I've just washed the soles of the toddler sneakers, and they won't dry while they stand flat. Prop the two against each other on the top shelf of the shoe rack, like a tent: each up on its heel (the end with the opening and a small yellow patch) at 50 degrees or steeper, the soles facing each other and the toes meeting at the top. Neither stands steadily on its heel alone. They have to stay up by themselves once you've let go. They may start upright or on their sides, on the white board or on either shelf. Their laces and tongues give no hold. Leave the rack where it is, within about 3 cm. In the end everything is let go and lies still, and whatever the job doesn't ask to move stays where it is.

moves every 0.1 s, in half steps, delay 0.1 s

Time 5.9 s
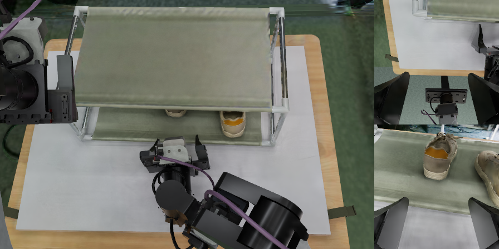C564 R479699341495501600600493505087 L432637326500589546600501498087

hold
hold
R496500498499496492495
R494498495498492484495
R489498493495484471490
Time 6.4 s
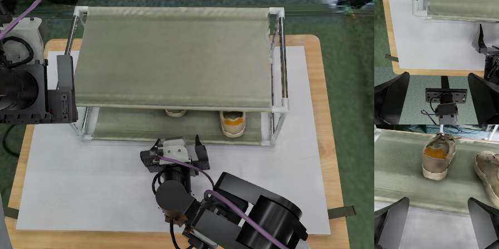C564 R479699341496501600599491504083 L432637326500589546600501498087

R485496490492478463493
R483496488489472455488
R479488488489468453492
R481488486488466448488
R484498484486466446492
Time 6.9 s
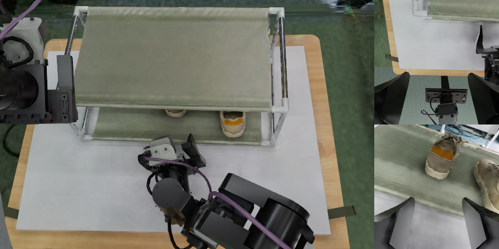C564 R476698341486506599594469515066 L432637326500589546600501498087

R488504485486466444488
R490506485486466444492
R491504487486466444488
R493502489486466446492
R495498493486466446493
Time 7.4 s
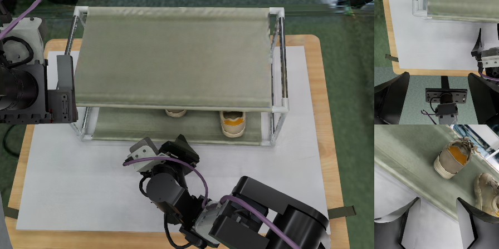C564 R474699338473519594576444533047 L432637326500589546600501498087

R492496495486466448500
R494492499488468448500
R498494502487468450500
R503496506487468450500
R505496513487468450500
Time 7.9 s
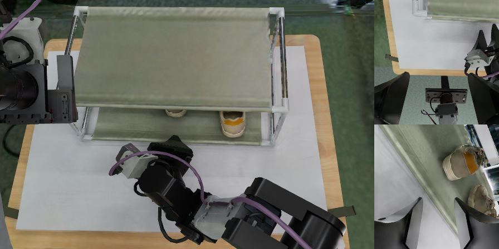C564 R472701338466535587548427548045 L432637326500589546600501498087

R506494517487470450500
R504490517487468450500
R506492517487470454500
R510492519487472456500
R511494525487478468500
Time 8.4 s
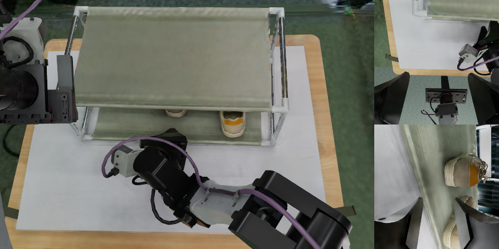C564 R472702342465549580517420557045 L432637326500589546600501498087

R513496528490482477500
R513502524492486483500
R510508519491490487500
R506510515491492491500
R506514515491494495500
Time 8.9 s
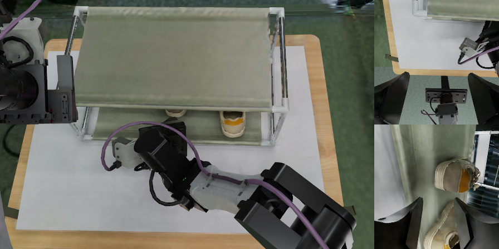C564 R473700348465553578506419558045 L432637326500589546600501498087

R508516515491494495500
R510516515491496495500
R507514513490496497500
R505512507492496497500
R506512503492496499500
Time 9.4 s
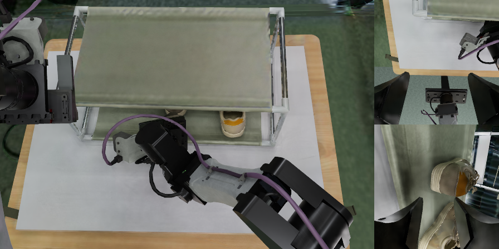C564 R473701351465554577505419559045 L432637326500589546600501498087

R506512501492496499500
R506512501492498499500
R506512501492498499500
R506512501492498499500
R506510501492498499500
R506510501492498499500
R506510501492498499500
R506510501492498499500
R506510501492498499500
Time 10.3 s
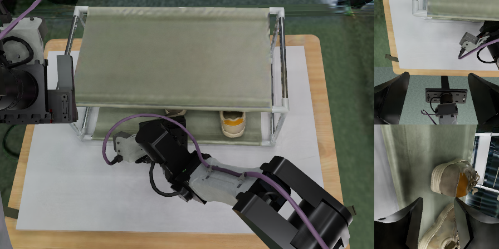C564 R473701351465554576504419559045 L432637326500589546600501498087

R506508499494498499500
R504508498
R500504496
R500504496
R502502498
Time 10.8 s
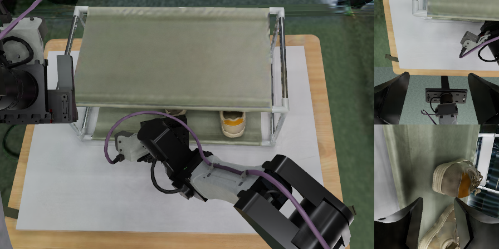C564 R474702351464556575504421561045 L432637326500589546600501498087

R502502498
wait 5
R509496513500502500513
R517492530502506502513
R516490538502506502511
R506492537504506502500
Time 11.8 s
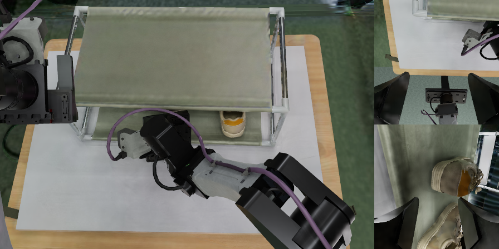C564 R477701354466556576506421561058 L432637326500589546600501498087

R497498530502502500506
R493502525502502500500
R497504524
R499506524
R498506520500502500500
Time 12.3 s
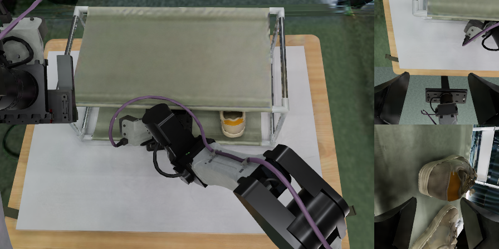C564 R477702360468555577508421560064 L432637326500589546600501498087

R496506520
R494506519502502500500
R496506518
R498506516
R499502512
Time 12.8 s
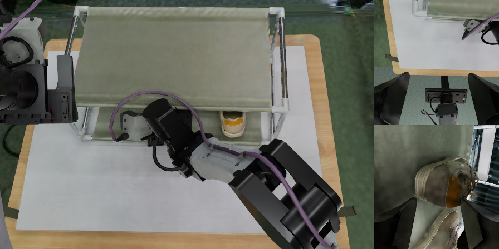C564 R477704363469556577509421561064 L432637326500589546600501498087

R497496508
R495496506
R493496505
R493496505
R493496505
R493496505
R493496505
R496496504
R496496504
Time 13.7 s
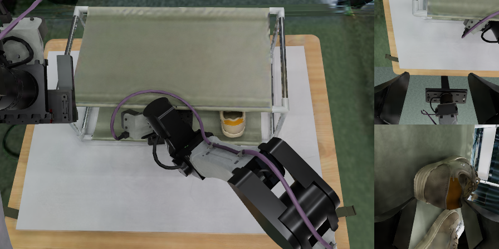C564 R477704363469556577509421560064 L432637326500589546600501498087

R496496504
R496496504
R496496502
R496496502
R496494502
R496494502
R496496502
R496494502
R496494502
R496494502
R496494502
R496494502
R496494502
R496494502
R496496502
R496494500
R496494498
R497494494
R499494490
R498494484500498500500
R499496476
R499496476
R499496472498498498500
R501496470498498498500
R504494468
R504494462498496498500
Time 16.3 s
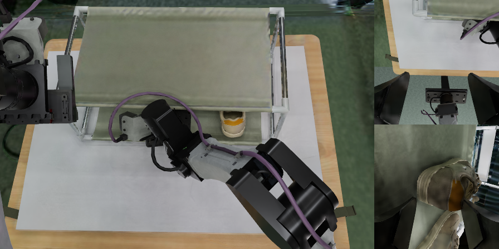C564 R476705362468556577507421561064 L432637326500589546600501498087

R504494460
R506492466
R505492470
R507494475
R507494475
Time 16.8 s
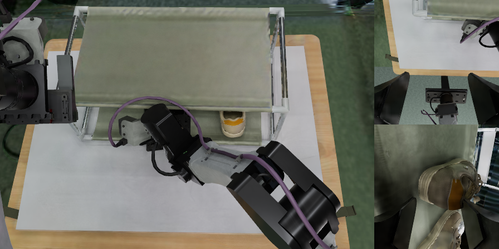C564 R475704360467556576507421561064 L432637326500589546600501498087

R505494474
R507494475
R507494475
R507494475
R507494475
R507494475
R504494480
R505496491
R506500497
